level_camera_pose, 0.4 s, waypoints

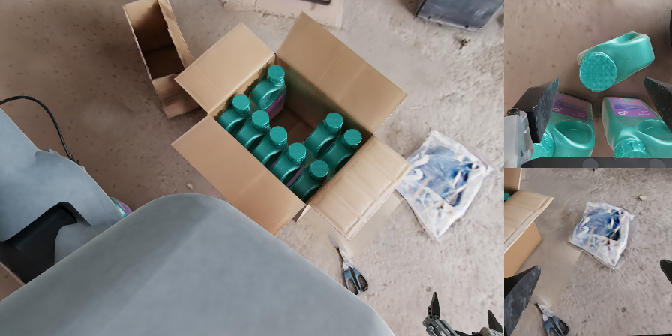R 400 798 -20, 28 58 77, 94 -2 -33, 101. L -386 899 208, 20 98 5, 26 0 -97, 73. Camera 1184, 0 96 30, 100 0 0
R600700245528558577594498467101 L404725302520598505526500403073

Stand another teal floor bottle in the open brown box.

L403742302520598505526500403074
